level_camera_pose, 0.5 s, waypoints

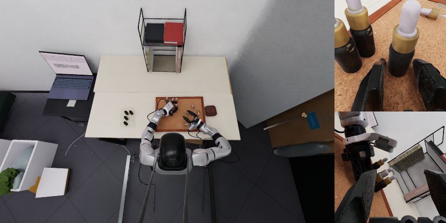R 123 912 326, -79 -8 61, 40 -82 41, 56. L 56 1015 419, 77 41 49, 55 -4 -83, 32. Camera 1045, -1 93 36, 100 1 0
R531728332421492561540418541056 L514754355577541549555496417032

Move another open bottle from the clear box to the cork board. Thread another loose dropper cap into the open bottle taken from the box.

R540730336418528549492408539057 L498743346571544555563497422033
